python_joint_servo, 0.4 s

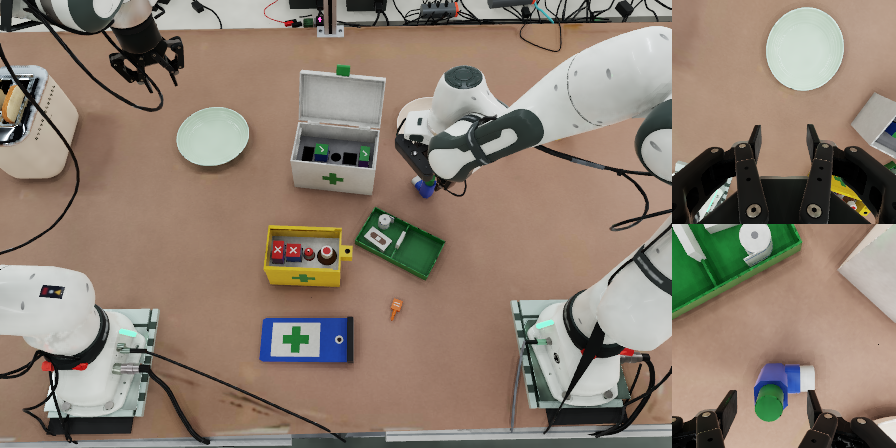R joints 41 9 -5 -142 0 151 -85, 380 -243 70, -1 0 -100, 86 52 -1, 64. L joints -2 -11 -16 -123 -3 113 -37, 468 356 329, 0 0 -100, 33 -94 0, 49. Camera -231 7 1070, 44 -1 -90, -3 -100 0
right.servo_j([0.717, 0.156, -0.079, -2.480, 0.001, 2.638, -1.480])
right.gripper.move(0.064)
left.servo_j([-0.040, -0.192, -0.280, -2.148, -0.057, 1.968, -0.640])
left.gripper.move(0.049)

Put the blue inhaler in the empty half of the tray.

right.servo_j([0.683, 0.139, -0.062, -2.485, 0.104, 2.621, -1.588])
left.gripper.move(0.050)
